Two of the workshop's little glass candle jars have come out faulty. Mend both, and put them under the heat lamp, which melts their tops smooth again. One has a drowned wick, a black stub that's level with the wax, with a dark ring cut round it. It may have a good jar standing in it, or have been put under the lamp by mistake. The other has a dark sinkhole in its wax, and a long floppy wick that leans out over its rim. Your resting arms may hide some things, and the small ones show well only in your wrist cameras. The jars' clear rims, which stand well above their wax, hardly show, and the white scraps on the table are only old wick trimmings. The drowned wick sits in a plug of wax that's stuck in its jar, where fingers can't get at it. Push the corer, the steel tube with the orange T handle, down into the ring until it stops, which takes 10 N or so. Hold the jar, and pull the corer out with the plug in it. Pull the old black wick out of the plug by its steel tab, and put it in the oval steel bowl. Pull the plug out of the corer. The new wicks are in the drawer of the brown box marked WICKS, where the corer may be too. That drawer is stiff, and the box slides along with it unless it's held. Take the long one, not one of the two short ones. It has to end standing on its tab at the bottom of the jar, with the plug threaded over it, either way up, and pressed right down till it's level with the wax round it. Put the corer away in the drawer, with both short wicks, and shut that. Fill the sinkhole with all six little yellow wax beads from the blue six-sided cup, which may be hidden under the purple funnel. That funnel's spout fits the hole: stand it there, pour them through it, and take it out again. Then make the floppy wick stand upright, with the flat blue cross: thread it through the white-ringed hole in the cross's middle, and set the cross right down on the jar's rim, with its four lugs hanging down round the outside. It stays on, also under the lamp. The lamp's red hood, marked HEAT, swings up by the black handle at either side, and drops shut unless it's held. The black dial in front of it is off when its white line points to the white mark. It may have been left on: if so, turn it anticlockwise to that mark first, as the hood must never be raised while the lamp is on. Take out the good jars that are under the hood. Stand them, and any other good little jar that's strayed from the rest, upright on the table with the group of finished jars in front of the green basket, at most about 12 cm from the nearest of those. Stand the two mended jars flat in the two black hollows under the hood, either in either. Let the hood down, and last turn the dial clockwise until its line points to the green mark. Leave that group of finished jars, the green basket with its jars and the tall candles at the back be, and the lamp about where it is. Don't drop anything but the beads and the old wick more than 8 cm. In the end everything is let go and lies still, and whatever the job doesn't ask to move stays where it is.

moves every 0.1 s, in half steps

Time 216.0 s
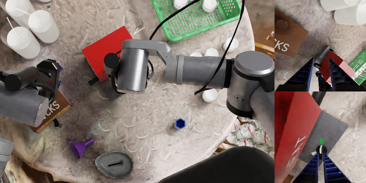C578 R489751310491598515587515453020e558664290 L442726312505589545518455587038e421659217

R497500498500500500516
hold
hold
hold
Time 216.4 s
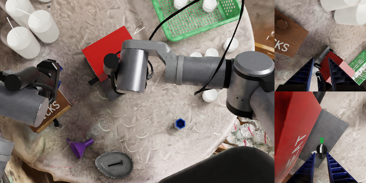C578 R489751310491598515587515453029e558664290 L442726312505589545518455587038e421659217

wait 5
R501486498
R502474497
R501446494
R504426489
